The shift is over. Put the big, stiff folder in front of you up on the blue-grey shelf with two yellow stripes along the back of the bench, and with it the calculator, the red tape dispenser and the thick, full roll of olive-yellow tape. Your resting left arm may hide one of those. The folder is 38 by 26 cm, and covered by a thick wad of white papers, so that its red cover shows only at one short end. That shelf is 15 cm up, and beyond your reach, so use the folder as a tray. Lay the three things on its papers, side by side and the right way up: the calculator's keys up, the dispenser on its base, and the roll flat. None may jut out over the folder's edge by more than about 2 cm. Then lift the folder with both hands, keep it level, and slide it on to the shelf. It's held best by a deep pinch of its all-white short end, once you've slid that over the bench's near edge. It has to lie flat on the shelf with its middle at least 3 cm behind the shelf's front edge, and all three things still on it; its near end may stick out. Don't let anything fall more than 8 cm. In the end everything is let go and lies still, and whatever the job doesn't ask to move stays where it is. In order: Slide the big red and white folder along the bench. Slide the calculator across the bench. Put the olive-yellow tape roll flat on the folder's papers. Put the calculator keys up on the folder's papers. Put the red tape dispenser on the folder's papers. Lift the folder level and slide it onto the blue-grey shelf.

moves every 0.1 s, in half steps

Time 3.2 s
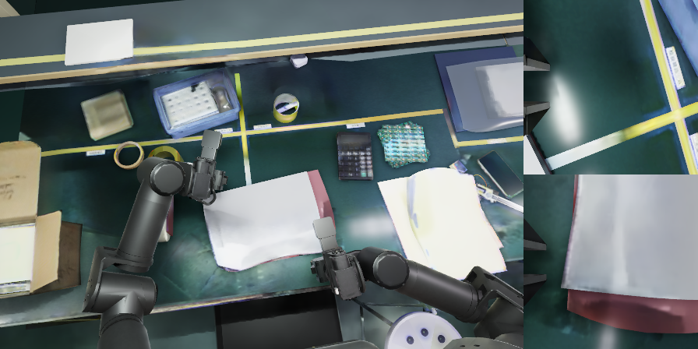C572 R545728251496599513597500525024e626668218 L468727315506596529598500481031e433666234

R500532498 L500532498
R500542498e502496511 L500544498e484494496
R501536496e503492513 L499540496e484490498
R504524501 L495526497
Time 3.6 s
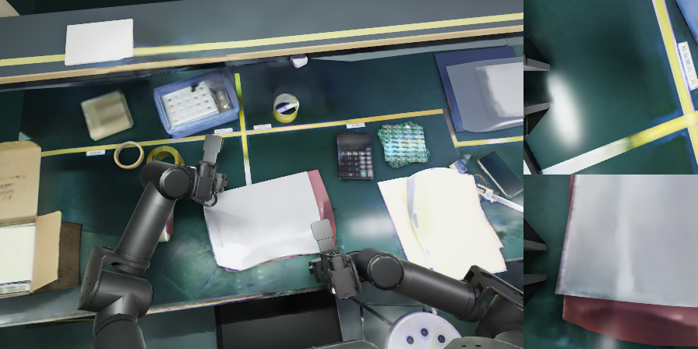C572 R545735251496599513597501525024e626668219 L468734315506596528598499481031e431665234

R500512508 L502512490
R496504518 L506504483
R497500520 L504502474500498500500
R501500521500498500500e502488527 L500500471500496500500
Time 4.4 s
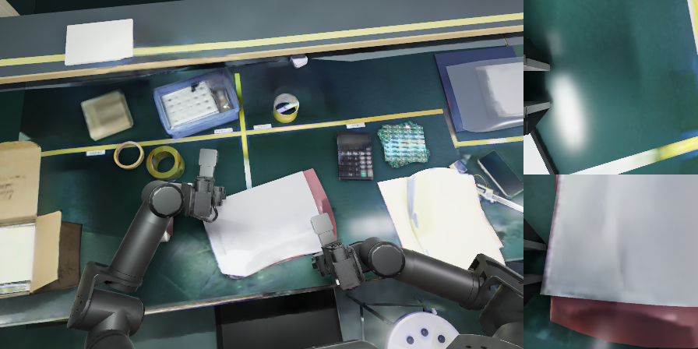C572 R547736255495599511595501532024e627664224 L465734304502596528600501491031e426669225

R534500522499480498500 L488510409492476498500
R536498529499478498500 L491508397490474498500
R536498531499478498500e514468530 L499510391490474498500
R534498532500480498500 L506510393490474498500
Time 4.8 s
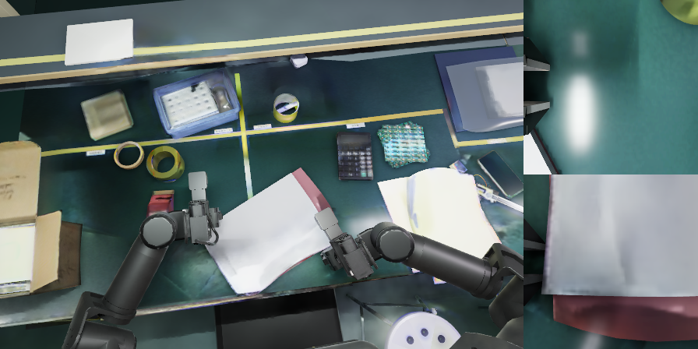C572 R555736259495600507587501549024e630658230 L462735284496597522599501514031e421674206

R533498534500480498500 L515508393491474496500
R531498536500478498500 L521506392491472496500
R526498539501478496500 L524506395491472496500e483496422
R521498542499478496500 L527506400491474494500e481490432
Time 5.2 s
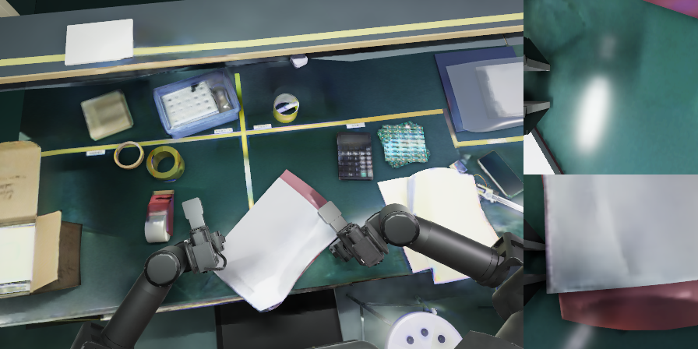C572 R560736264495600505578501563024e629655234 L465735265494598516594500535030e419676190

R512498546499480498500 L528506406491478496500
R507498549500480498500 L531506409491476496500
R498498551500478498500 L532504415491472494500
R490496553500478498500 L534504415492474492500
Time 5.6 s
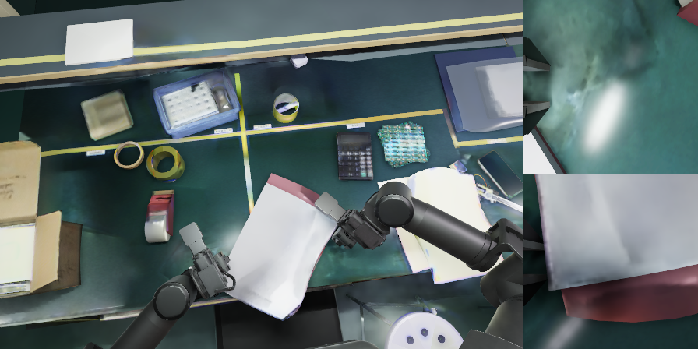C572 R562736273497600502566500575024e624654242 L469736249494599510584500553030e417674179

R479496557500478500500e465482555 L531504419491476494500
R473496555498478500500e461476561 L530502423491474494500e483480478
R467494554501476496500 L531502427493474494500
R459496554501476496500 L533502428494474492500
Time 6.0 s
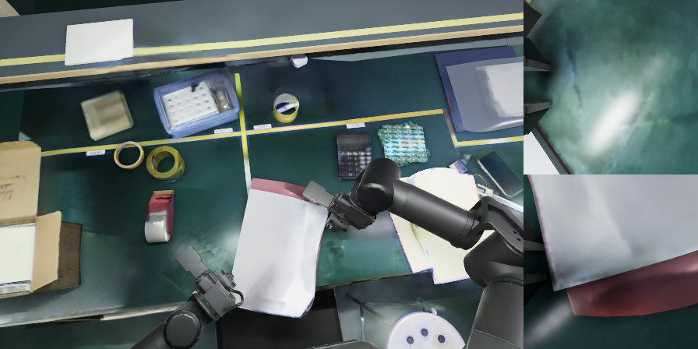C572 R557736283499600500553500585024e616651252 L473736235495600505571500570030e414671175

R455496543500480498500 L531502435494478492500
R457496537500482500500e458464550 L530502443494480492500
R465498527500484500500e465460545 L527500455496484493500
R473496527502486499500 L527500463497486495500
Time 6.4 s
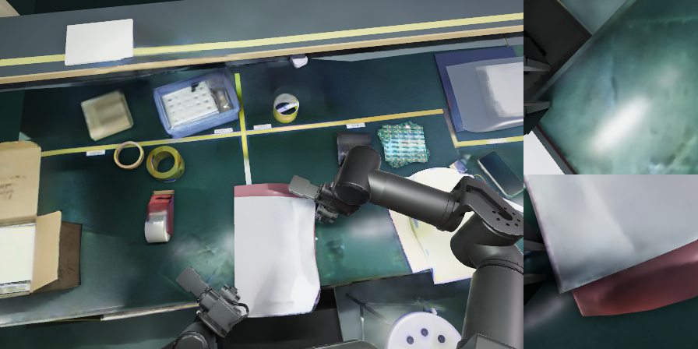C572 R550736289499600500542501591024e608647261 L478736225498600501560500580030e415670170

R481498518500492498500 L522500476497490495500e501502502
R485498511500494500500 L516500485
R495486505e496468518 L503484497
R501474502e507460516 L495468503
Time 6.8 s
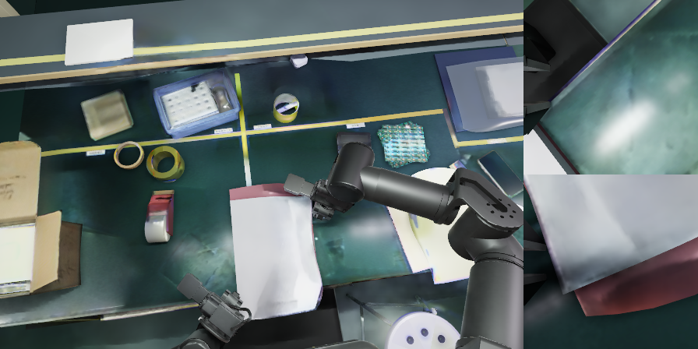C572 R548735291500600499539501592024e606643264 L479735222500600499557501582030e413669174

R516458520504506501522 L483452529504506501520
R524450530507512504522 L475444546506510501520
R534458565515530507515 L460450585513522505513
R540468593518544512505e538476488 L452462612517532506500
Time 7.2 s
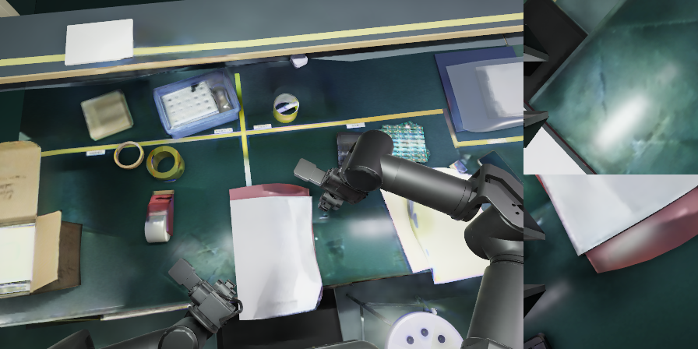C572 R553726300496600506552497585044e611638263 L473726232499600502567499574049e403659190

R549478608519554515500e534482485 L441466630519534506500
R554478613522554511500 L438468634519532508500
R552480613522554513500 L438468636519532508500
R549482610521554515500 L440468634519532506500e484454542
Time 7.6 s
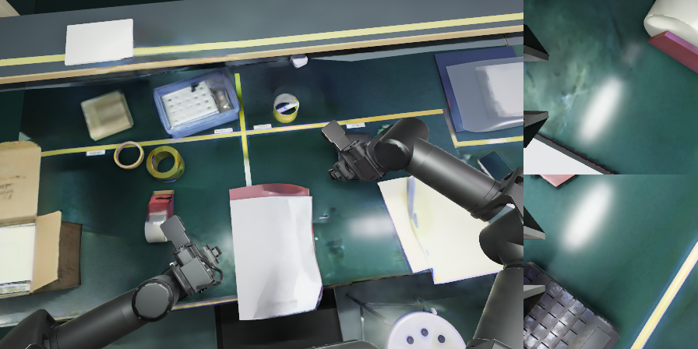C572 R562722324492597524581492558045e616636261 L462721257497599514584495554049e397649199

R551482608522556513500 L439468632519532506500e489460540
R551482608522556513500 L437470629517532508500
R549486606519552515500 L434474626515530507500
R548490603519550515500e479528503 L434476624515530506500
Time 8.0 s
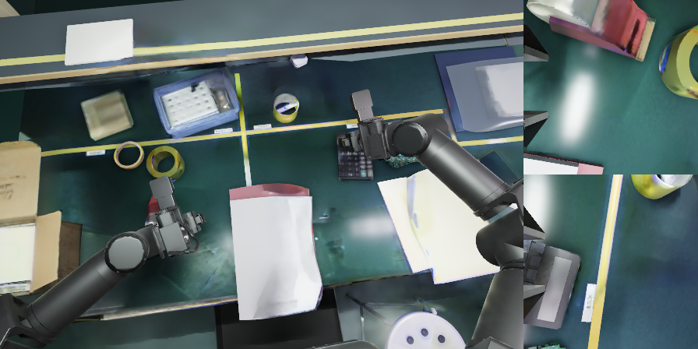C572 R573718347496591542598495521045e615638260 L450716282498597525595494532049e397643207

R543502590516542510500e470530507 L429482621515530506500
R536514576512534509500 L425486618515528506500
R525514553509522506500 L420492615513526505500
R519510535505514503500 L419496611513524505500
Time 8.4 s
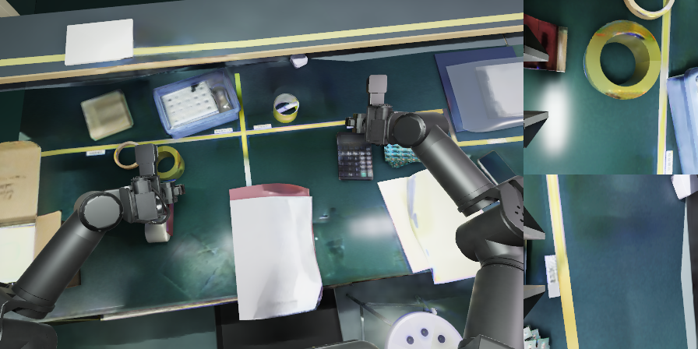C572 R579719360501587549600499500045e609642262 L434715305501594535599496510049e400641217

R509506516501506502500 L416498608511524507500e530500558
R503500507 L418500606511526507500e535498563
R501498502 L431506593510518502500
L441514577506514501500
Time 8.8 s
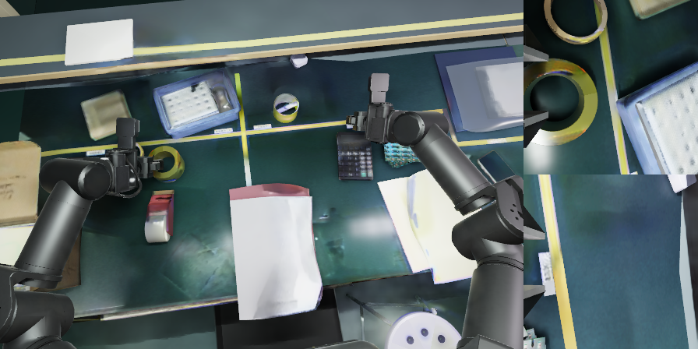C572 R580720362501587550600500498045e608642263 L418716325504591542600499493049e405640228

L464524547501508502500
L482520527
L496514509
L500504502
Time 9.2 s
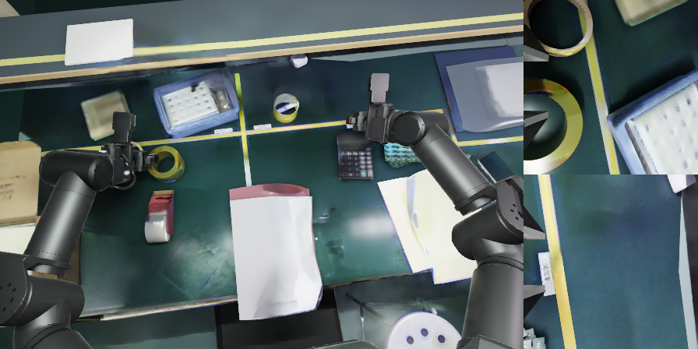C572 R580720362501587550600500498045e608642263 L414720330504591542600500491049e409640233

L503500503
L504500501
L504500501
L506500501
L504500501
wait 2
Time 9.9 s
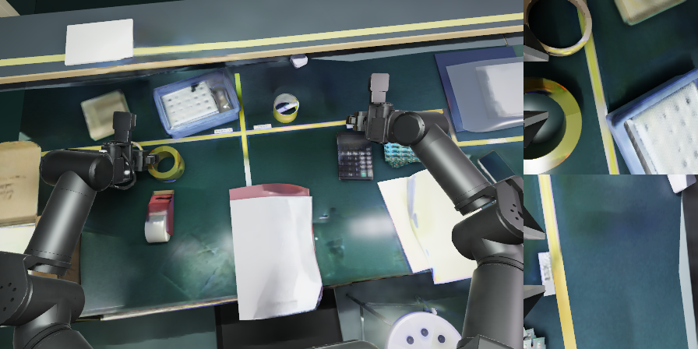C572 R580720362501587550600500498045e607643263 L414720330504591542600500491049e409640233

hold
R500516508 L502508500
R501532515 L502516500
R501550513 L500528498
R501558513 L499534498
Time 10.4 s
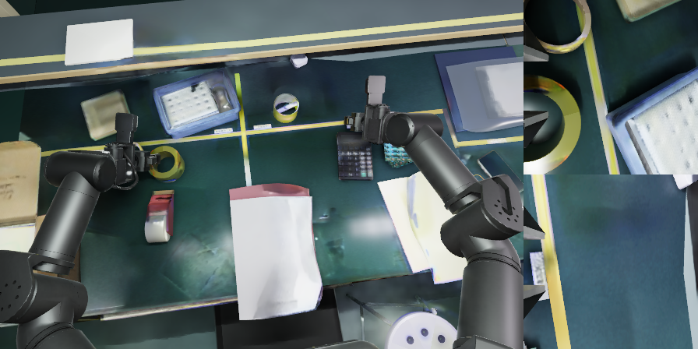C572 R580727365500586550600501499045e603644264 L415723331504590542600500490049e410641234

R501554502 L499534496
R502546492 L499534496
R504528464496502499500 L499528498498498500491
R504512439490504500500 L499524498498498500491
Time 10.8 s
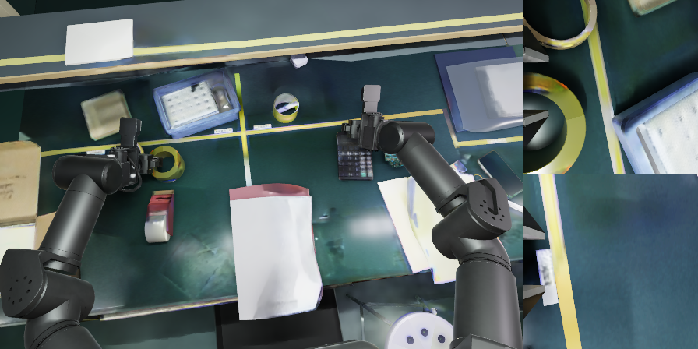C572 R580734361502587549600500497045e602647263 L415728331504591542600500491044e412644235

R500504418484506500500 L499512498500500500460
R496508403479508501500 L499508498500500500460
R493510396477506503500e548526454 L499502498500500500471
R495508396477504503500e541526456 L497502497500500500477
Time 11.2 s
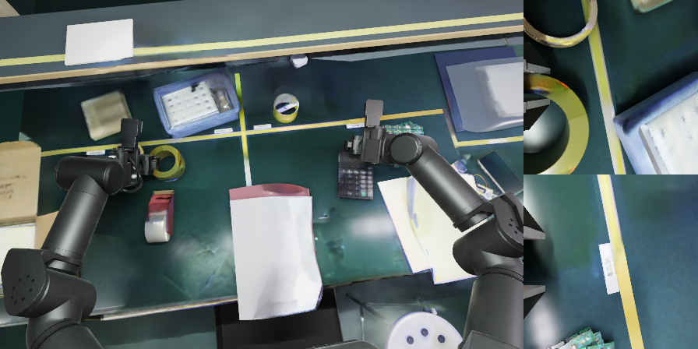C572 R580734342504593536600499491045e613650256 L415729331504591542600500491024e412644235

R489508397476504505500 L497496497500500500477
R489508397477502503500 L496490499500500500477
R488508399477498503500 L496474499
R490508401477498503500 L497458503
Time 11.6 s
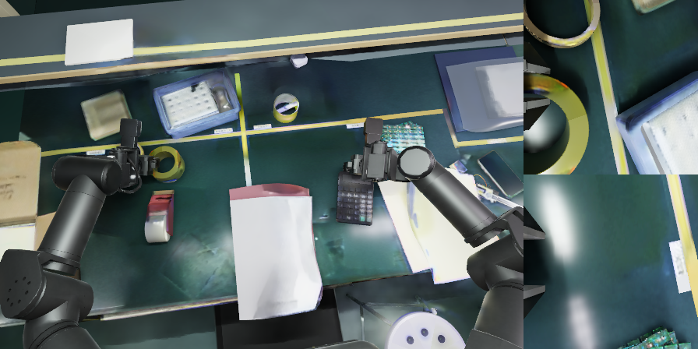C572 R578735322502598520599500490046e620653248 L415727330504591541600500490024e411643234

R488508399477496503500 L497450505
R487508396479494501500 L499448506
R489506397485492501500e532512452 L497460505
R487504398491490502500e534508448 L496472507
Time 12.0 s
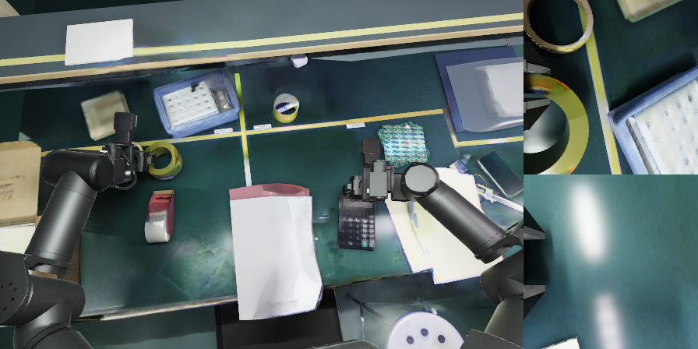C572 R576735302501600509600500494046e626653240 L415720330504591541600500490024e409640233

R487504396496488501500 L497486503
R489504395498486500500 L497490503
R489504397498482500500 L497494503
R490504399496480501500 L497494503
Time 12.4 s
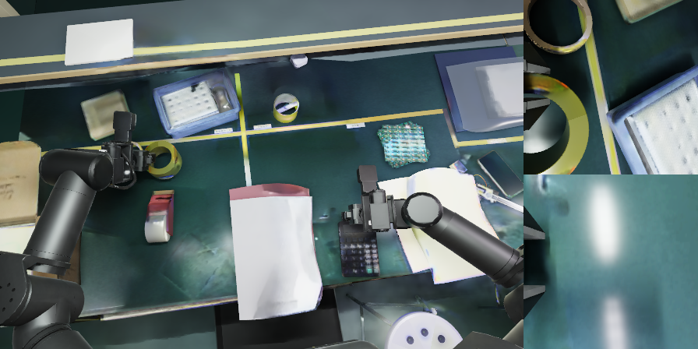C572 R574735285500600508600500503046e633652232 L415719330504591541600500490024e409640233

R493502414498482501500 L497494503
R498504430498486500500 L497494503
R499504451498492500500 L498496501
R499504467
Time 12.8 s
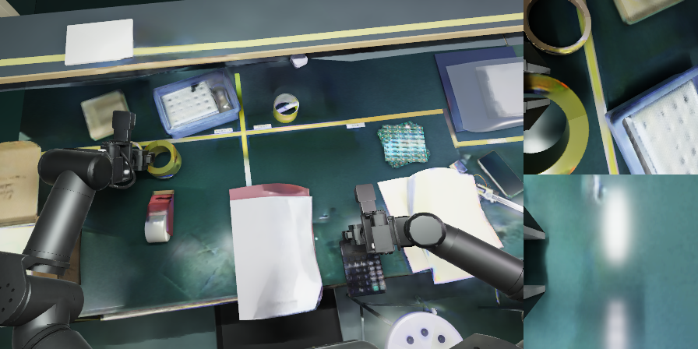C572 R573735271499600508599500512046e638648226 L414719330504591542600500491024e409640233

R499486487508500500500
R499470498520500503500
R498452501539506511500
R499442498549512518500
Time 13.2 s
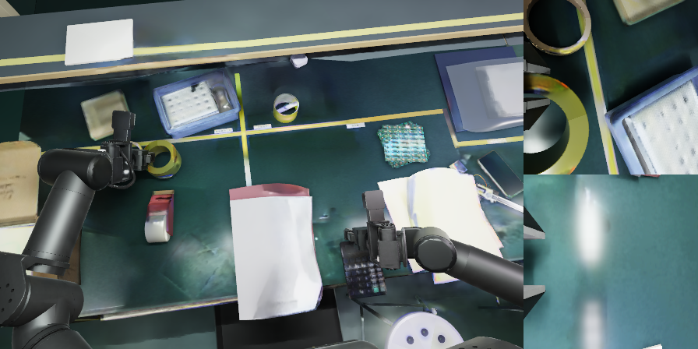C572 R573728274494595531600503508046e643640220 L414718330504591542600500491024e409640233

R500464473545520529500
R500488465527516527500
R507502452522520530500
R504496474523518526500
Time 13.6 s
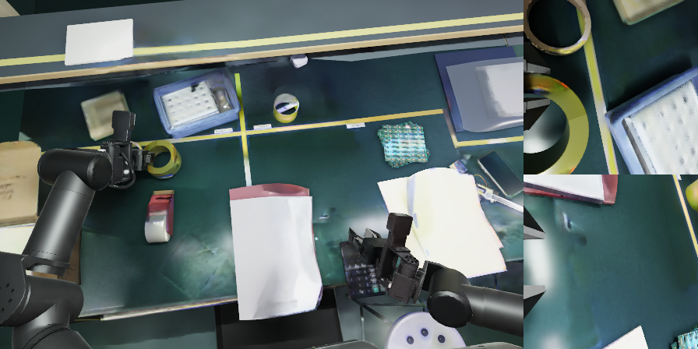C572 R573722271481580556597524498046e648631212 L414718330504591542600500491024e409640233

R509504453526524537500
R507492461545534555500
R514504438543538563500
R513506435541538563500
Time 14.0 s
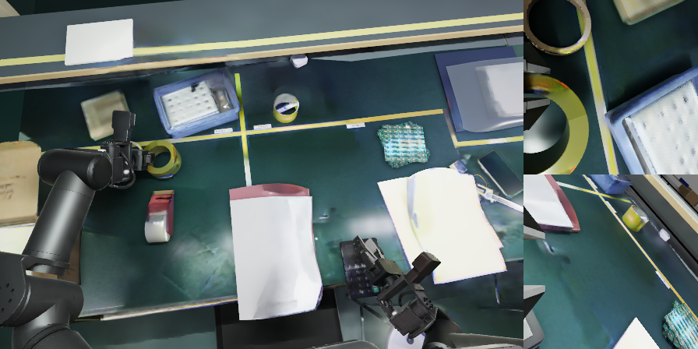C572 R573717265470546584577563493046e645641201 L414718330504591542600500491024e409640233

R511508433536532560500e452592395
R512510431528526556500e453566401
R517510416519514552500
R514512403515500549500
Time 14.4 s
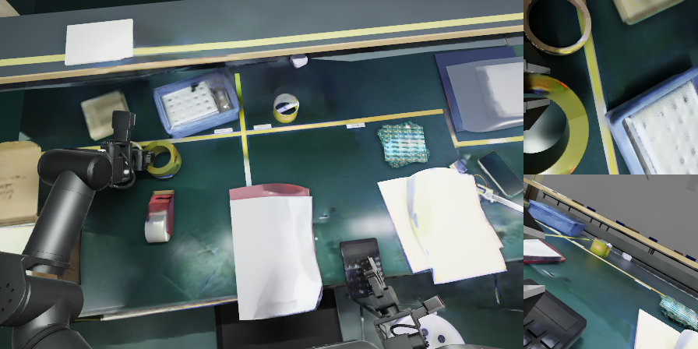C572 R575718251469517594546589499046e638653185 L414718330504591542600500491024e409640233

R517516381508486547500
R520520361504476546500e509464461
R524530362499472541500e507470471
R524544378492472533500
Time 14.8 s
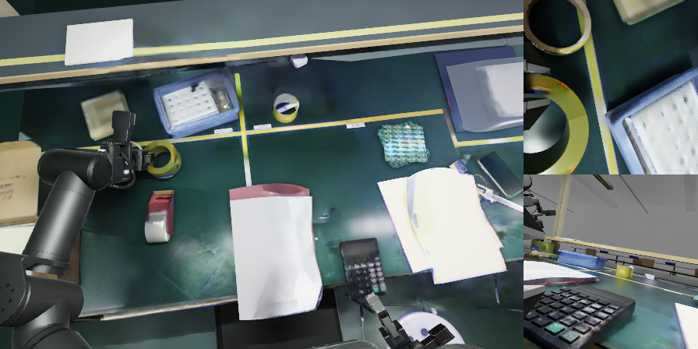C572 R577721226451501587514599507046e639649179 L414718330504591542600500491024e409640233

R515562427490480524500
R508580465487486520500
R502564490493492513500
R504548501495496505500
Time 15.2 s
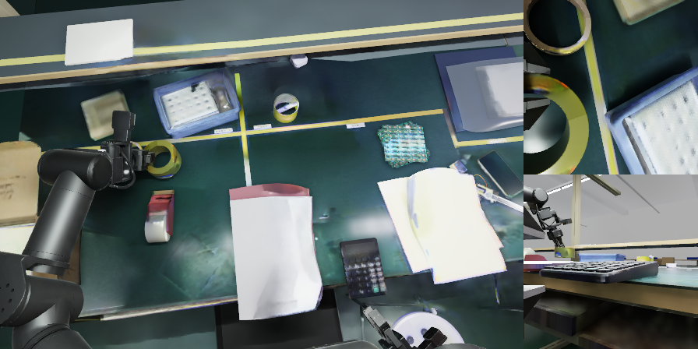C572 R579734219443500582501600501046e636654179 L414718330504591542600500491024e409640233

R502524500
R502510500
hold
hold
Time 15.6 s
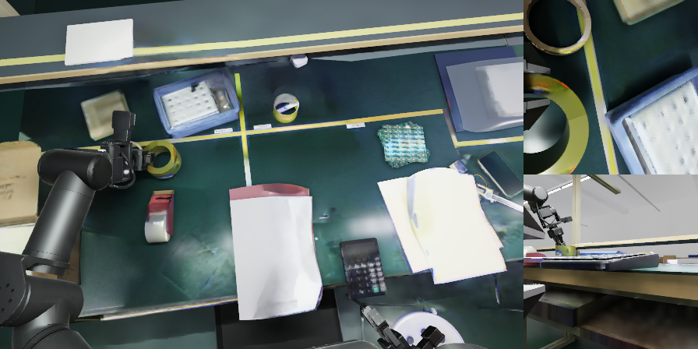C572 R579736219442500582501600501046e635655179 L414718330504591542600500491024e409640233

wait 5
R504500519500500500494 L516500493
R510502537500500500494 L532500487500502500490
R505500559 L568500471500508500490
R496498569 L594500458500510500490
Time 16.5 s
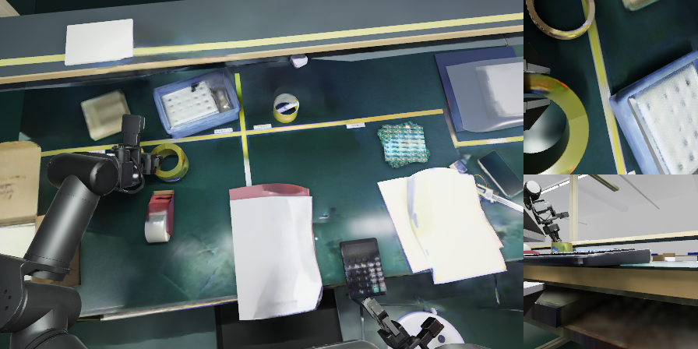C572 R580737226442501582501600499041e636655182 L424718327505590542599500489024e407642230

R495496556501500502487 L615504448499512498490
R497496540501500502487 L619504445498512500490
R497498520500500500463 L621502446500512500490
R498496508502500500469 L623502448500512498490e515544487
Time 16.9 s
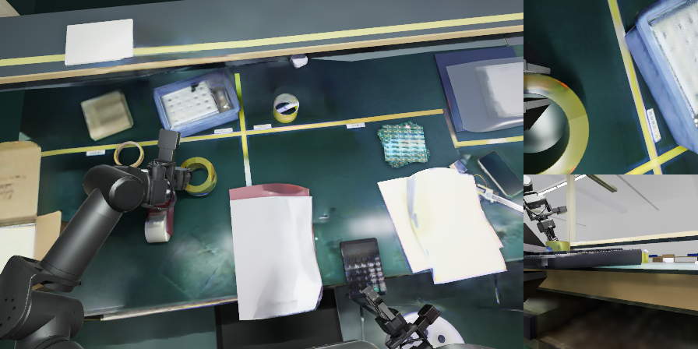C572 R579736233442500582500600500015e636656184 L446718316507591542598501482024e407647226

R500498502500500500482 L625504447499512498490e524548493
R500500502500500500488 L628504445499512498490
R500494502500500500488 L625502447500512498490
R500490500500500500488 L625502447500512498490
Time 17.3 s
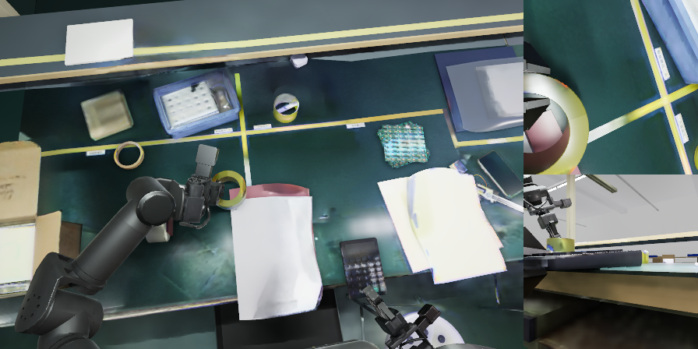C572 R579736233442500582500600500012e637655185 L471718306510591541597501475024e413655226

R500474500 L628504443499514498490
R500462500 L628504443499514498490
R500456500 L614508450499512498490e556550507
R500458500 L599512455499510498490e555548502
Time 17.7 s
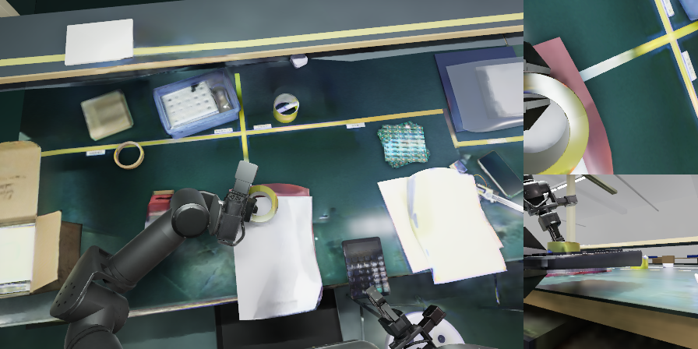C572 R579729233443500582500600500012e640650186 L494719296514591540595500467024e422663228

R500468500 L569522469
R500478500e507482496 L546530480
R498490500e502490492 L524530487
R498494500 L519524490
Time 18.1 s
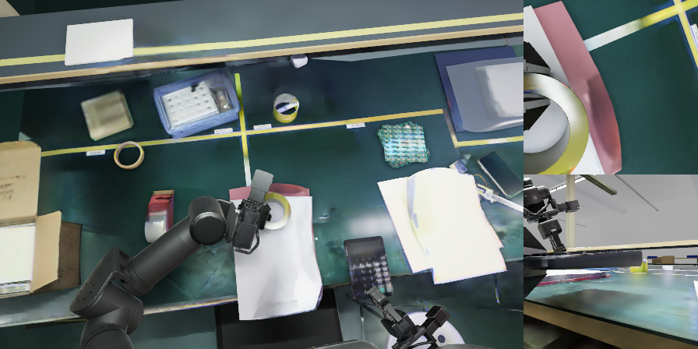C572 R579726233443500582500600500012e642647186 L501724293515591540594500466024e427668227

R498496500 L511512496500502500523
R498496500 L507504496500502500523
R498496500 L501480496500502500520
R498496500 L499460494500502500506
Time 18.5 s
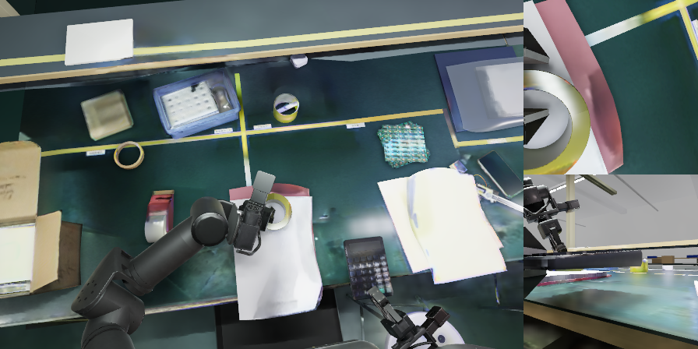C572 R579726233443500582500600500012e642647185 L502722291515591539594499466045e426667227

L476440497500498500540
L458432494500494500540
L416454499501486502539
L387480499504482501520
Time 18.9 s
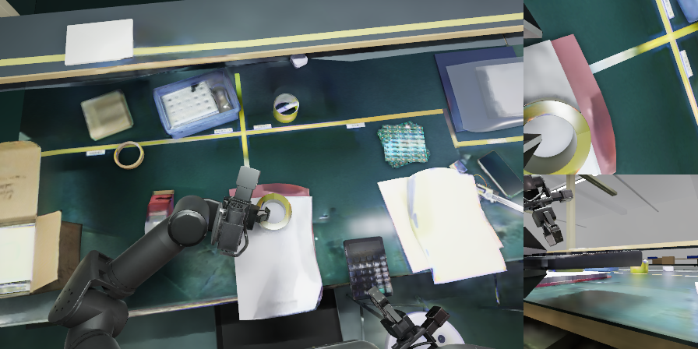C572 R579725233442500582500600500012e642647185 L490711291513590541596499472090e418662224

L367498496502478500509
L366498494500478500500
L364498493500478502500
L366498494500478502500
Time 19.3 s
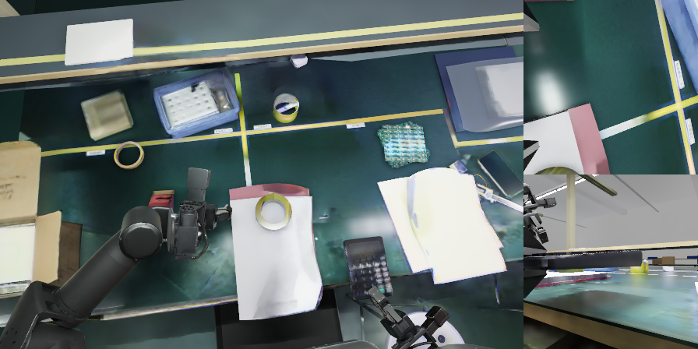C572 R579725233442500582500600500012e642647185 L463710290506590543599499488095e403654211

L366500492500478502500e452456433
L366500494501478502500e460454435
L379512492500480500500
L391520493500482502500
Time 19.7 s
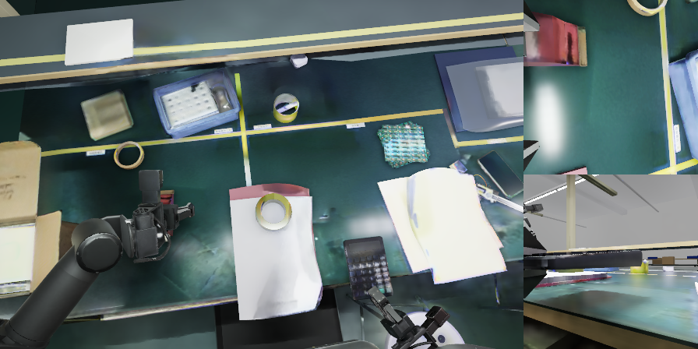C572 R579725233442500582500600500012e642647185 L438711290500590544600499502095e395644199

L415536493498488501500
L434546493498494501500
L454544494
L467536492
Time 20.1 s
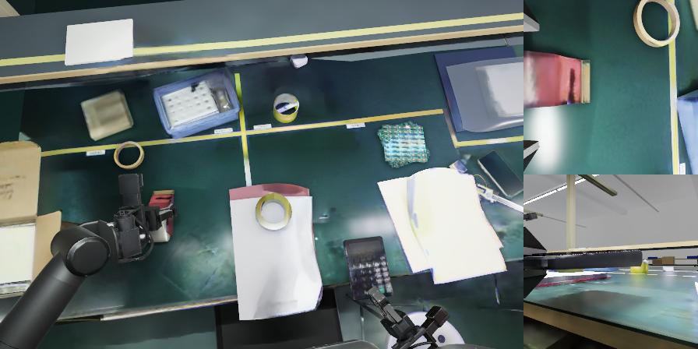C572 R579725233442500582500600500012e642647185 L425718290497590544600500506095e394641196

L485522493
L496510493
L501506496
L501506496
L501506496
L501506496
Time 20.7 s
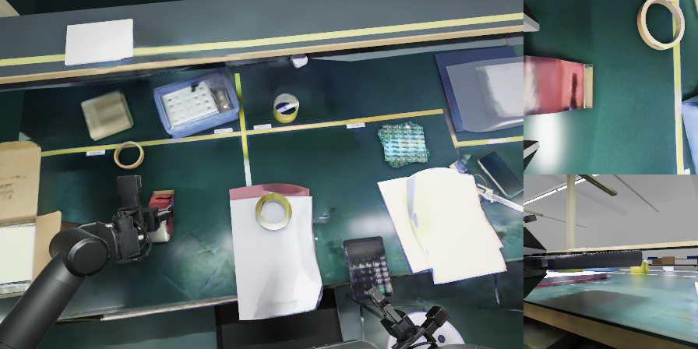C572 R579725233442500582500600500012e642647185 L424719289497590544600500507095e393641195

L500504498
hold
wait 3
R486500499 L500512500
R474500496 L500522500
